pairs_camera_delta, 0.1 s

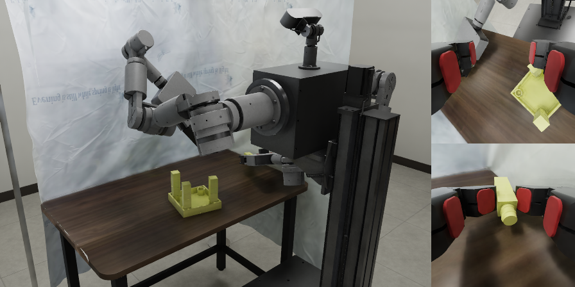R 177 73 1950, -24 3 97, 97 -7 24, 4. L 2 -19 1538, 66 67 34, -35 68 -65, 106. Camera 784, 0 -94 -34

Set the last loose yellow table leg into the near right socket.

R: position x=-16 y=-19 z=-27 rotation rx=+4.9 ry=-5.4 rz=-0.5 grip=-4 | L: position x=+7 y=-6 z=-3 rotation rx=+1.9 ry=+2.0 rz=-0.8 grip=-1
